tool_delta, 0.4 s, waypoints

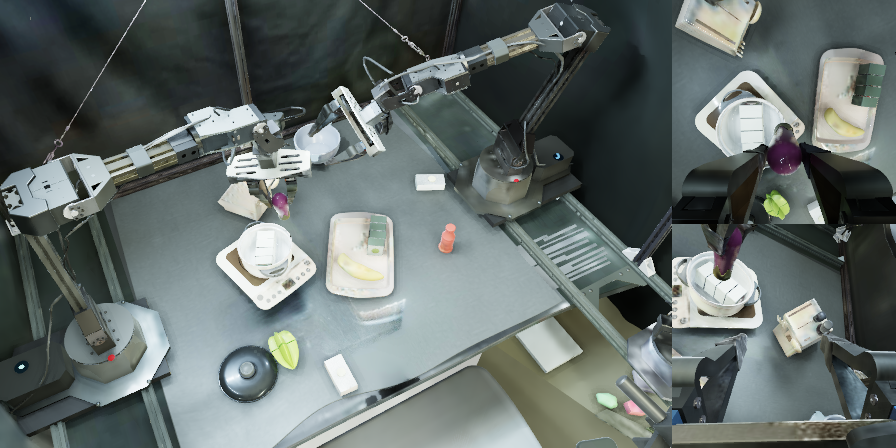R -30 765 812, -78 60 -16, -49 -43 76, 61. L -109 795 697, 11 99 13, 99 -11 1, 27. Camera 1005, 0 78 63, 100 0 0

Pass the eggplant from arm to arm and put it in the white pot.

R501500500500501500501 L486492530510489500473
